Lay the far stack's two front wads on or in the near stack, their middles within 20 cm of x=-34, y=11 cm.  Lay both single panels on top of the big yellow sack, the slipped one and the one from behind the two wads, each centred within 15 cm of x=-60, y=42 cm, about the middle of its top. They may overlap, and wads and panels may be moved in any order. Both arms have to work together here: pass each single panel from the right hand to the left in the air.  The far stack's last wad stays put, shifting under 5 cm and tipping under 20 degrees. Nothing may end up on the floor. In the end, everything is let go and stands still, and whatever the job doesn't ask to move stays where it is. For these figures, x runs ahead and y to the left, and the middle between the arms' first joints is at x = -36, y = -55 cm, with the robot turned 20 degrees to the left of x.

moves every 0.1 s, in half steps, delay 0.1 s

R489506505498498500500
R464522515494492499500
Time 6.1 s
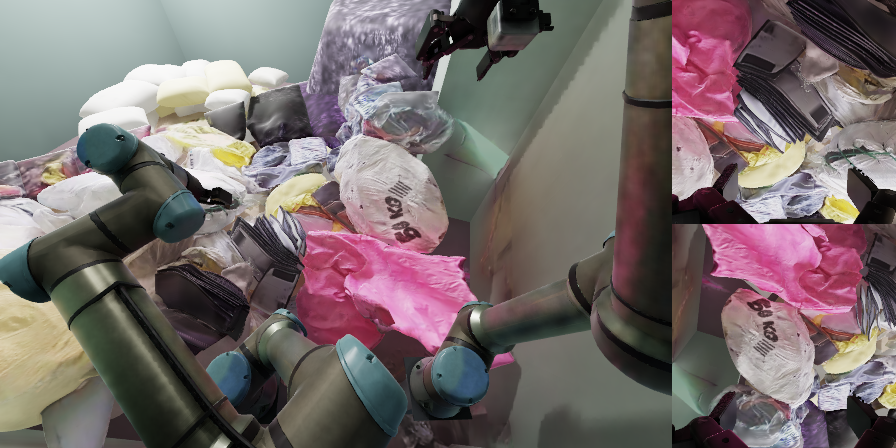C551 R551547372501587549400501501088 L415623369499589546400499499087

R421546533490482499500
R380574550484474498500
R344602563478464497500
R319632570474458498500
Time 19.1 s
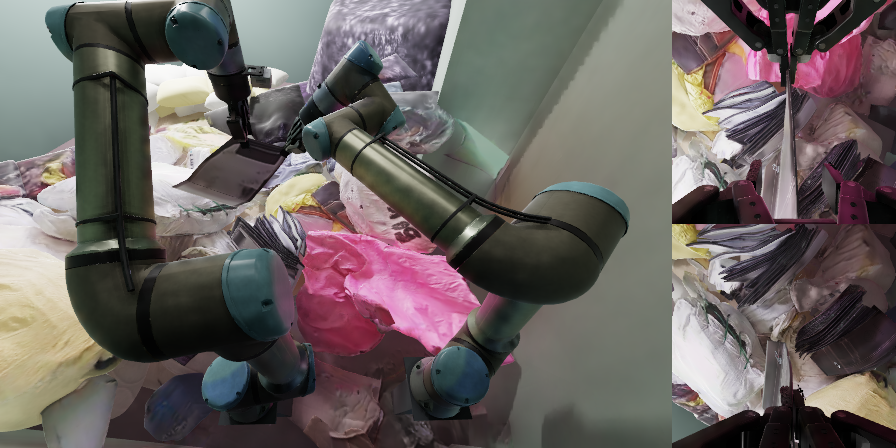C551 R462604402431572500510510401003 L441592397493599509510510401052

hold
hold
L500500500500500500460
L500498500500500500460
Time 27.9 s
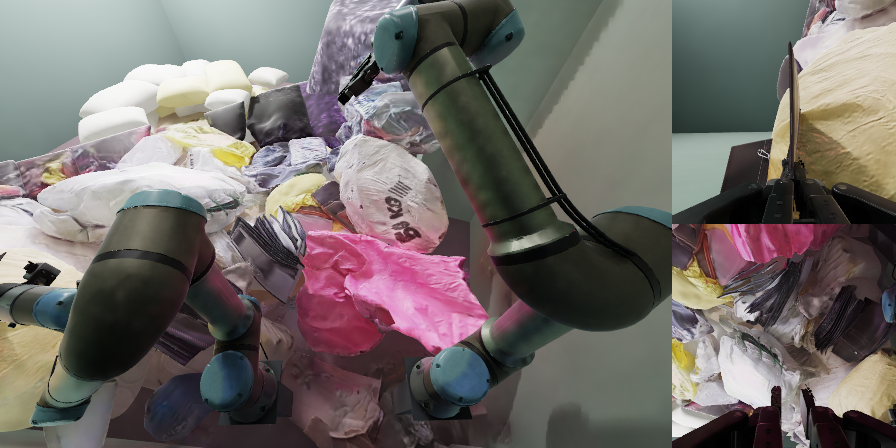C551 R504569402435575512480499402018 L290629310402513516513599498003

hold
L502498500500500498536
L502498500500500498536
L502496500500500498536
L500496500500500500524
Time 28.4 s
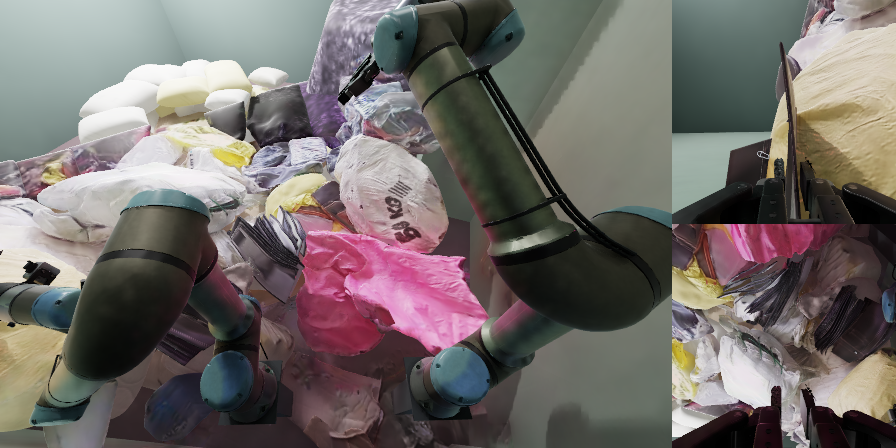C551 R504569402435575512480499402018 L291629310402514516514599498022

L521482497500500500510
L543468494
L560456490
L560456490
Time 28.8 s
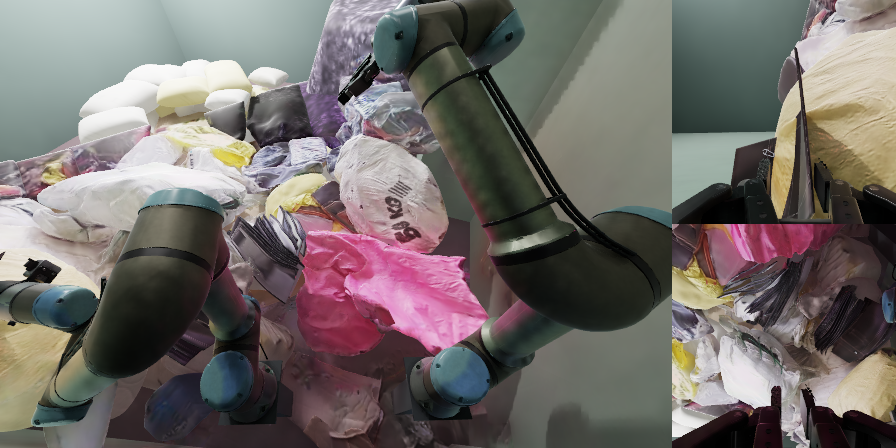C551 R504569402435575512480499402018 L295625309402514516514599498039

L559450514497504492526
L557444538496508483526
L551434572493514475526
L545434585492516471513
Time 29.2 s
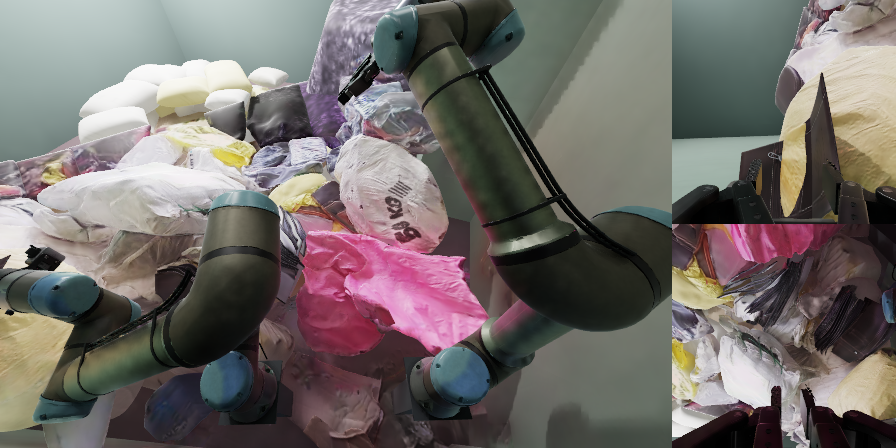C551 R504569402435575512480499402018 L305616313404521518520598496059

L543434597491520466500
L543436597491518464500
L543434595491518464500
L543434597491518466500
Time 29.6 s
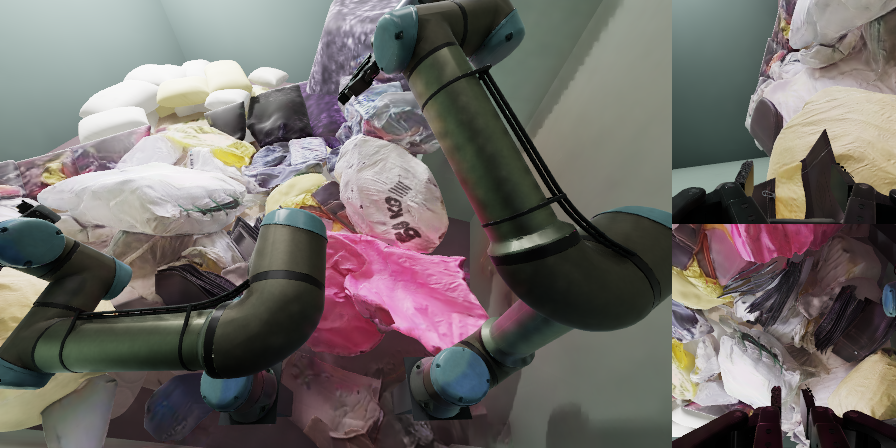C551 R504569402435575512480499402018 L313604330413541527539591487065

L526458560495512479500
L512484528497506492500
hold
hold
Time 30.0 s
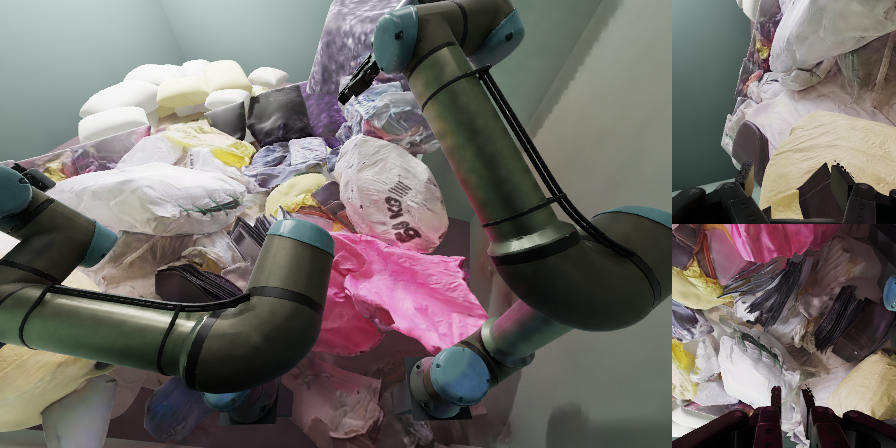C551 R504569402435575512480499402018 L317597340420552531548586481065

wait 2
L499506506498502498500
L500522528493508493500
L501544563483518490500
L510570602474528484500
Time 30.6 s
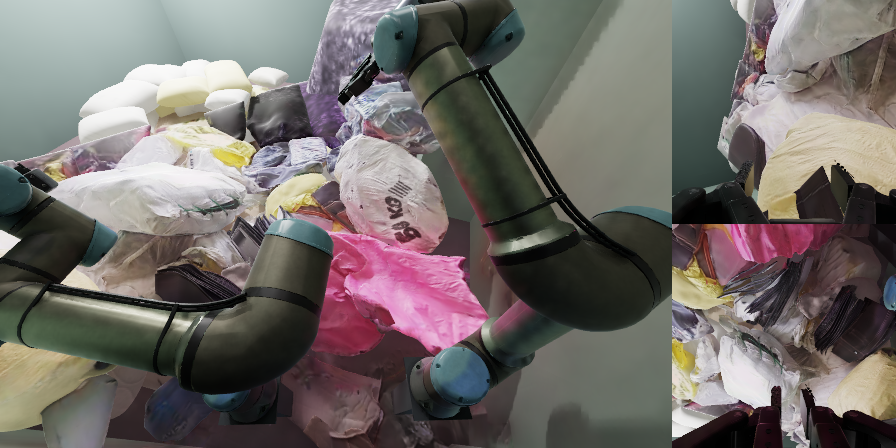C551 R504569402435575512480499402018 L317600342422554532550584477065

L522594634464538481500
L542616663454548480500
L565634683446558480500
L598650697438568481500
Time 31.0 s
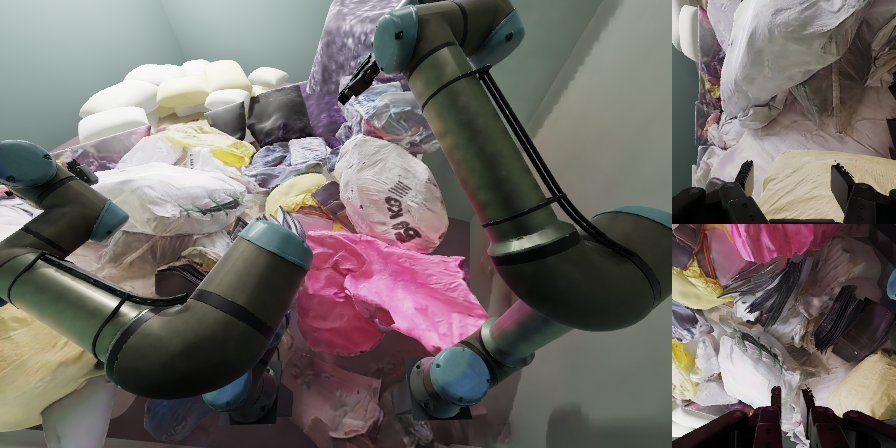C551 R504569402435575512480499402018 L322617367438571534549569447065

L629660702433574485500
L662668700431580488500
L612610625456552494500
L628610613454554496500
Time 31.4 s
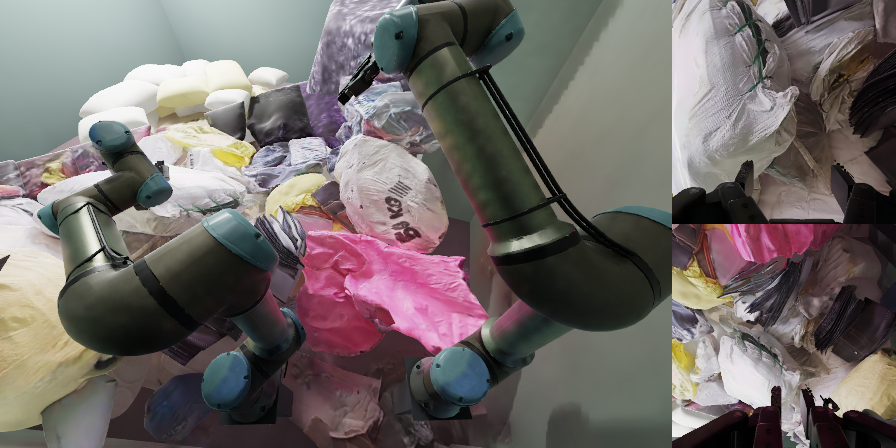C551 R504569402435575512480499402018 L346646401459588525520536409065

L655620608448562499500
L643608601454556500500
L644602581457556502500
L658606570457558504500
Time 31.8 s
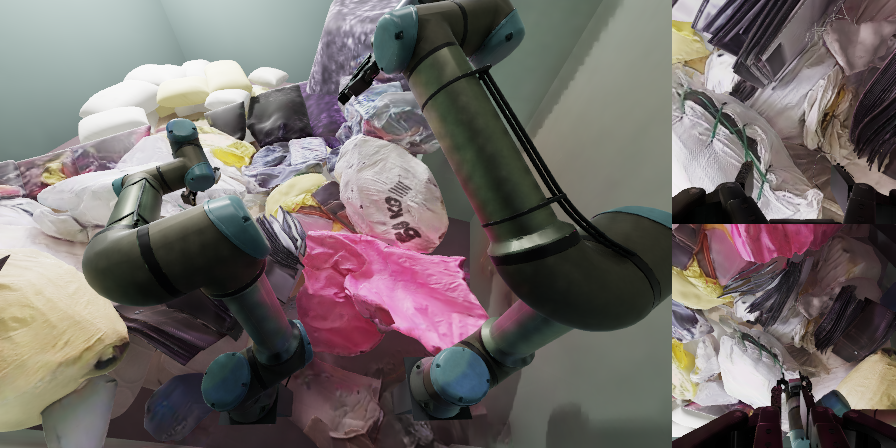C551 R504569402435575512480499402018 L369664419467593512488508401065

L716638585443578506500
L694618557448568509500
L662596537456558508500
L624572521469544508500
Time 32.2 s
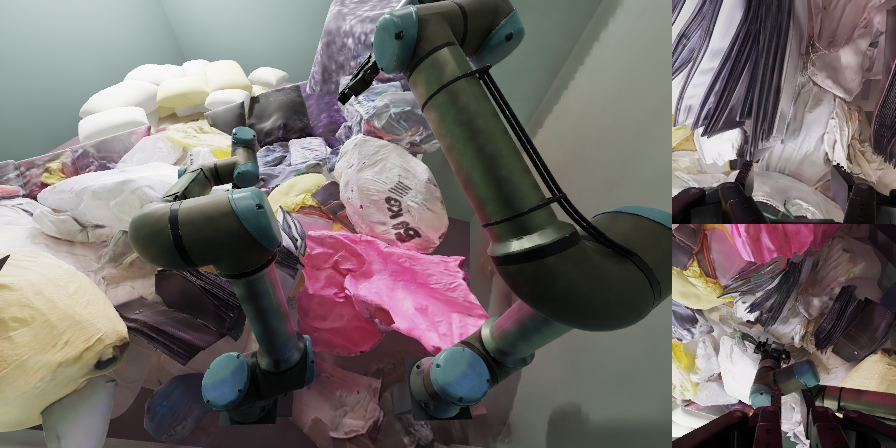C551 R504569402435575512480499402018 L403685431465593497450478416065

L577546511481528505500
L536520505492512503500
L508506503
hold
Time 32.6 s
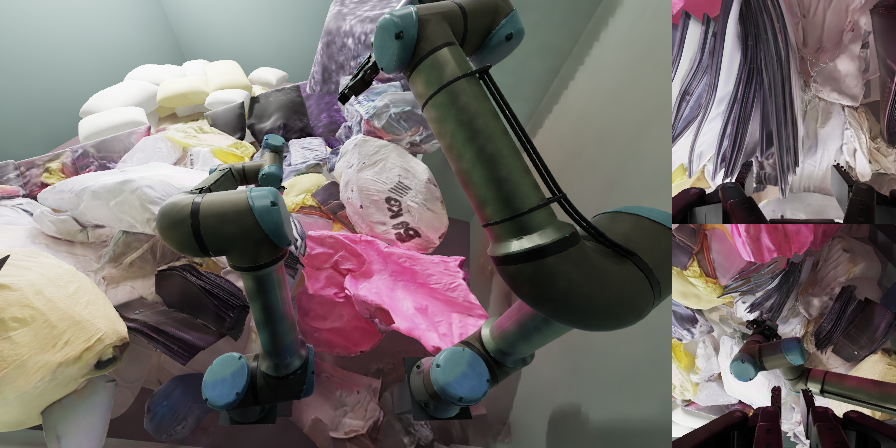C551 R504569402435575512480499402018 L416693433461592492438467429065

hold
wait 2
L487546494498496502500
L457648474493484509500
L433736444488474516500
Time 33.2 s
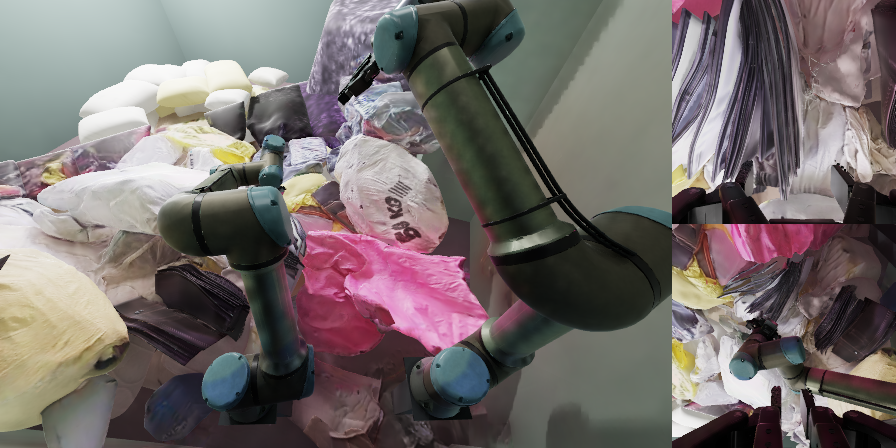C551 R504569402435575512480499402018 L414698432460591491439466428065

L438720435487476518500
L467616459494488511500
L490532486
hold
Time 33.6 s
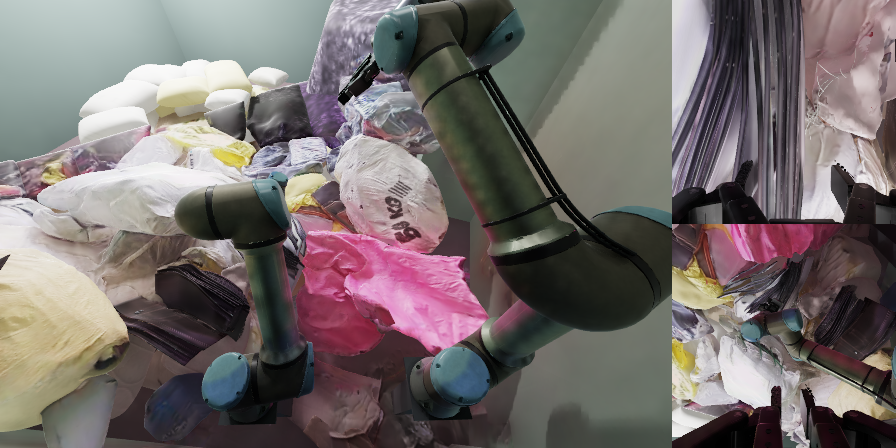C551 R504569402435575512480499402018 L406729424454587481451457424065

hold
hold
L497506495
L493512495
L491518495
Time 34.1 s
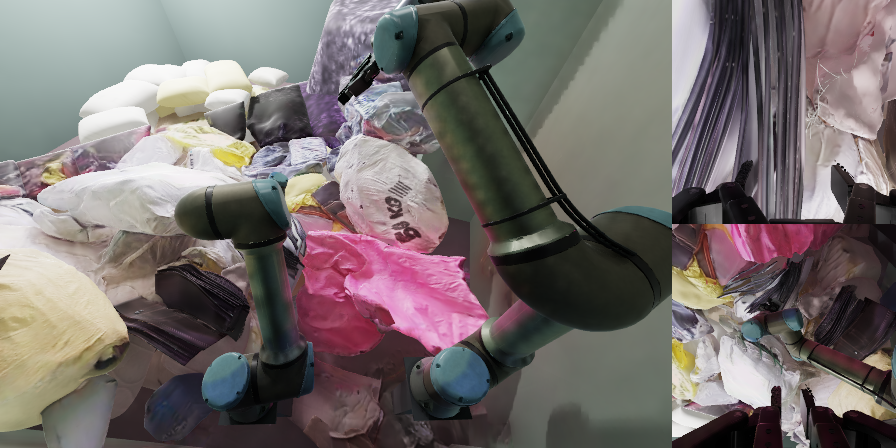C551 R504569402435575512480499402018 L405729424454587481451458424065

L491522495
L491522493
L489522492
L489520492
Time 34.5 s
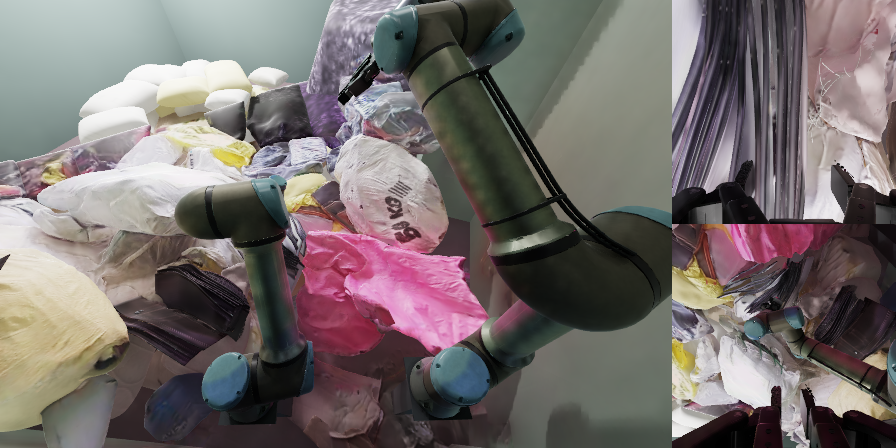C551 R504569402435575512480499402018 L404733423454587481451458424065

L491520495
L495514495
L494512497
L494512497
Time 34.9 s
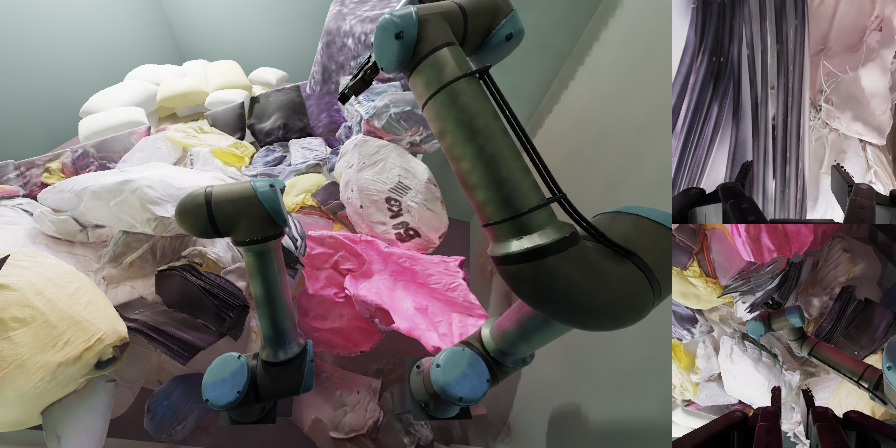C551 R504569402435575512480499402018 L402736422454587481451458424065

L494514497
L494514497
L496512497
L496512499
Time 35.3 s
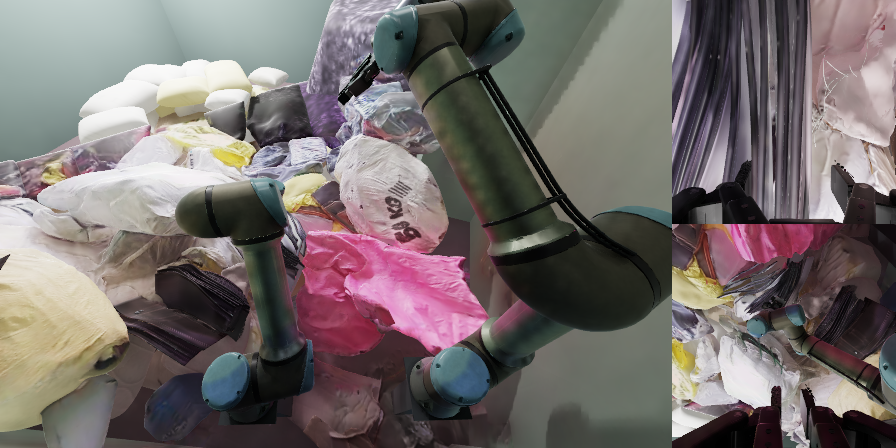C551 R504569402435575512480499402018 L402737422454587481451458424065

L496512499
L496510499
L496508499
L496506497
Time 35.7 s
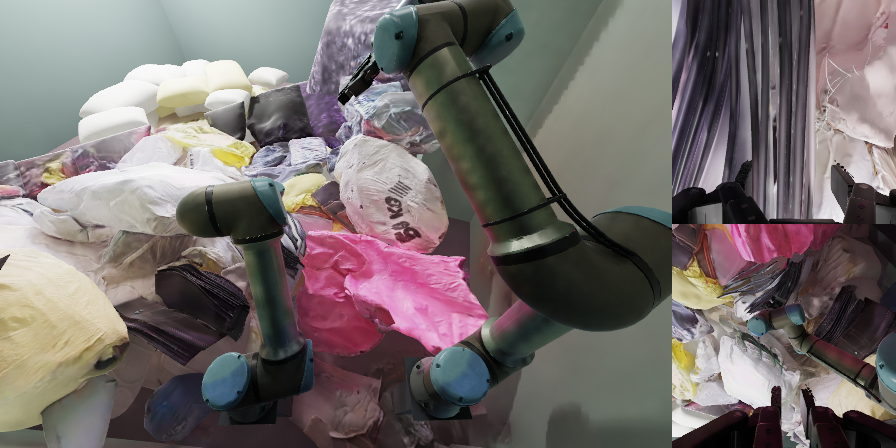C551 R504569402435575512480499402018 L401739422454587481451458424065

L496508497
L496508497
L498508500
L498506500
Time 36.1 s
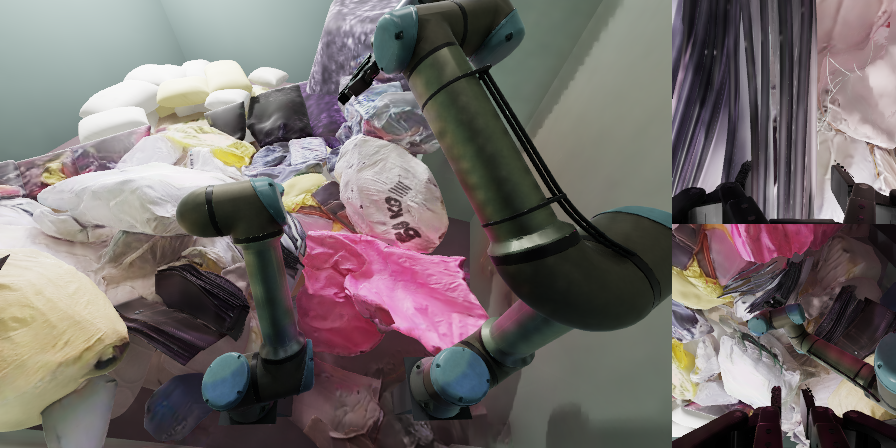C551 R504569402435575512480499402018 L401740422454587481451458424065

L498506500
L498506500
L496506499
L496506499
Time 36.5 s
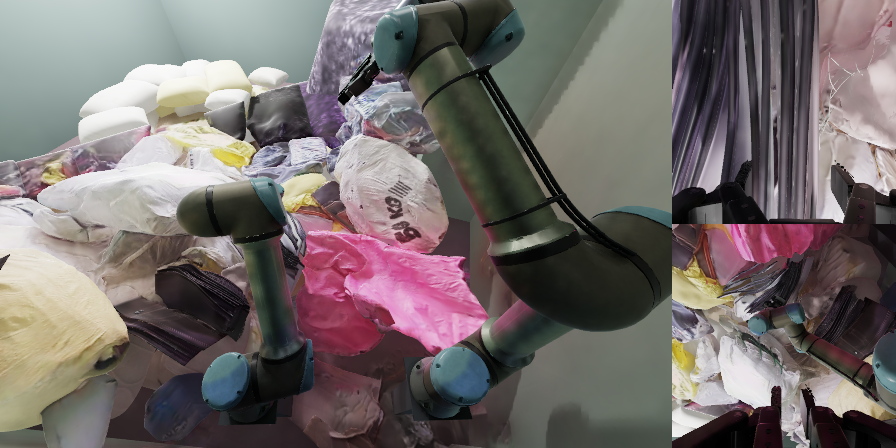C551 R504569402435575512480499402018 L400741422454587481451458424065

L496508497
L498506498498500502460
L498506498498500502460
L500502500500500500460
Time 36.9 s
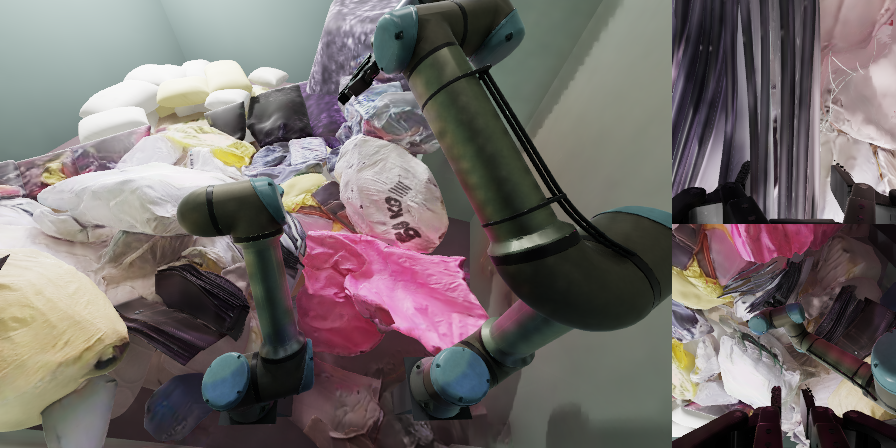C551 R504569402435575512480499402018 L400742421454587481451457424057

L502502500500500500460
L502502500500500500460
L500502498498500500460
L500502498500500500460
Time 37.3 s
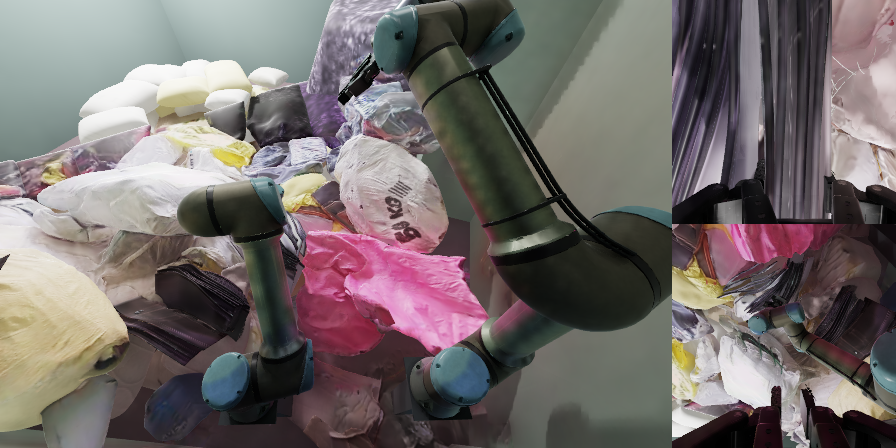C551 R504569402435575512480499402018 L400742422454587481452457424042

L500502498500500500460
L510484503
L519468507
L525452510
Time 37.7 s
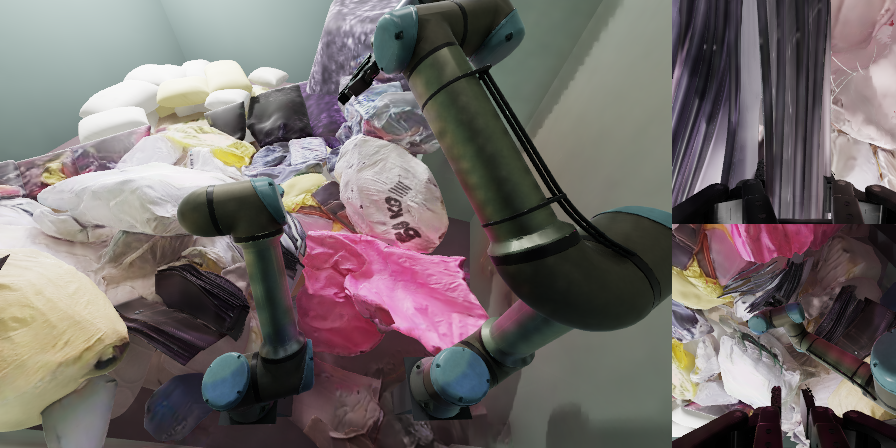C551 R504569402435575512480499402018 L400741421454587481452457424041

L524446513
L526434516
L532422517
L538398519
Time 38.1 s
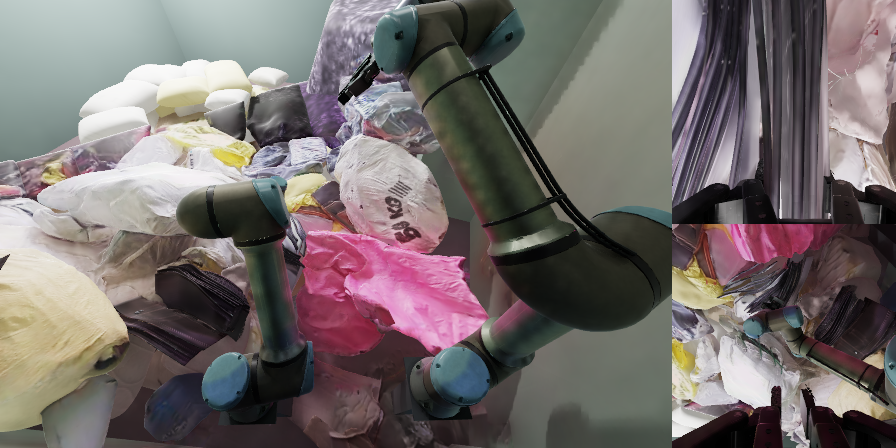C551 R504569402435575512480499402018 L405732423454587480452457424041

L544382520
L543368522
L544368520
L522368503501498496490
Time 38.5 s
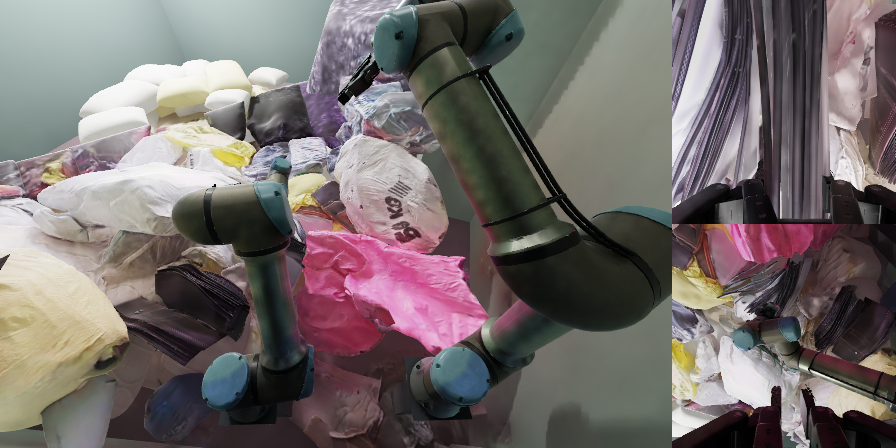C551 R504569402435575512480499402018 L412712426454587480452457424041

L504370488501496492490
L467384461500494488490
L443398448500494486490
L423412433499494482490
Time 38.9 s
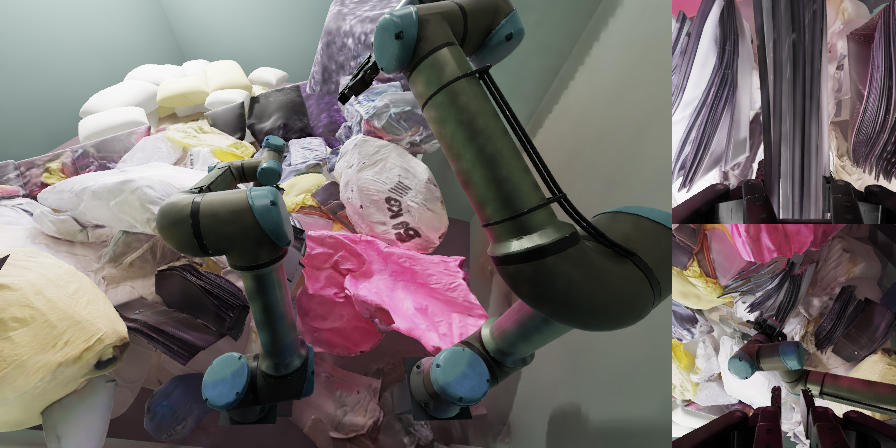C551 R504569402435575512480499402018 L411690423459589479451459423041

L421418430499494482490
L419422430499494482490
L419422428499492482490
L417422428499492482490
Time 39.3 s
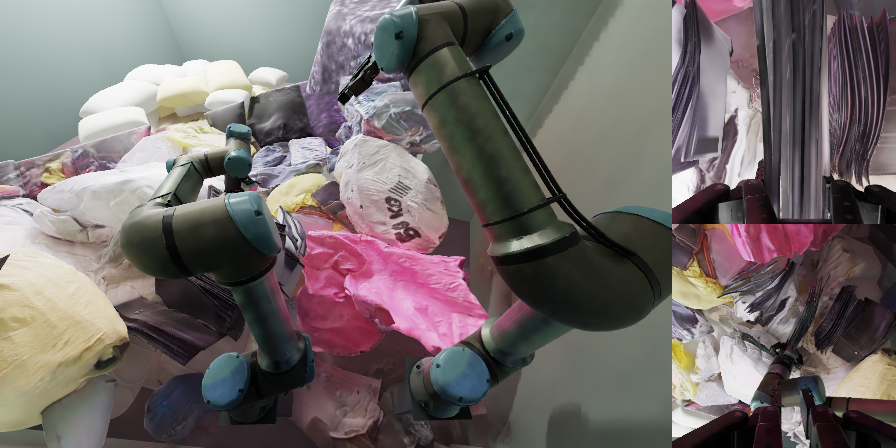C551 R504569402435575512480499402018 L397676410470592476450463422041

L419422428500492482490
L419420430500494484490
L419420430500494482490
L417420430499494482490
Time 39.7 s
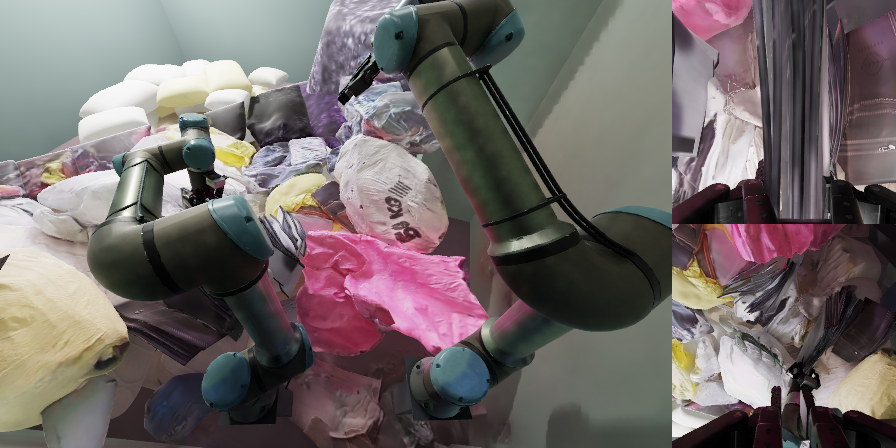C551 R504569402435575512480499402018 L382663397482595474450468420041

L417420430499492482490
L419420428498492484490
L419420428500492484490
L419422428500494482490
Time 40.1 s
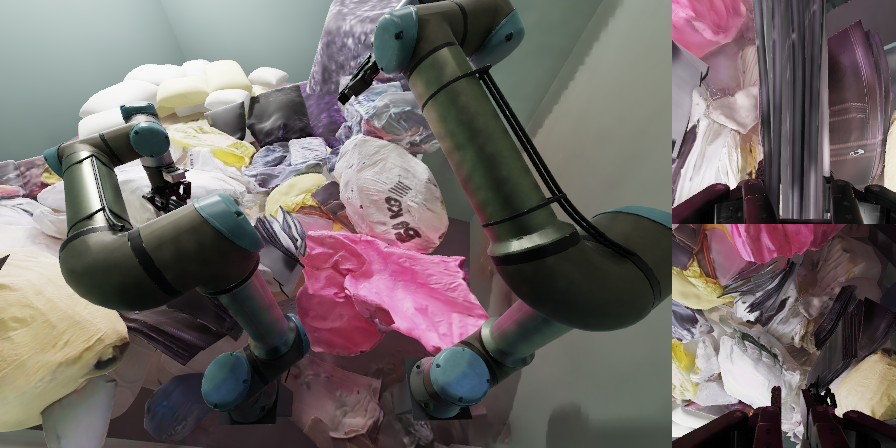C551 R504569402435575512480499402018 L367649384494596472450473418041

L417422430500494482490
L419422430499494482490
L419424430499492482490
L419424428499492482490
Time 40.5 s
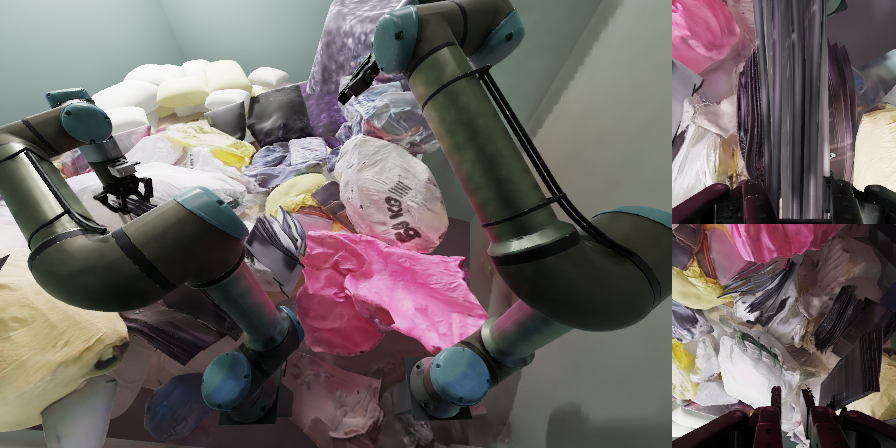C551 R504569402435575512480499402018 L353636372506596471451478416041

L417426428499492482490
L448452454499496490490
L476478481
hold
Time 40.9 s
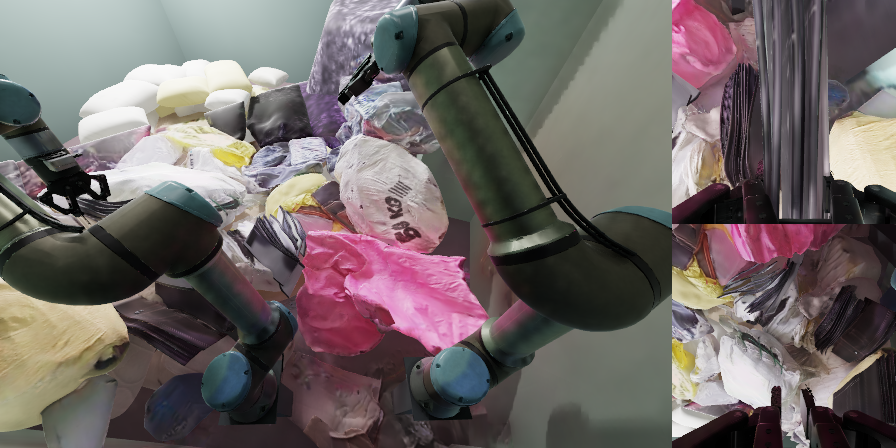C551 R504569402435575512480499402018 L340625361516594471452482414041

hold
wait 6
L496510501
L487542504
L475586507
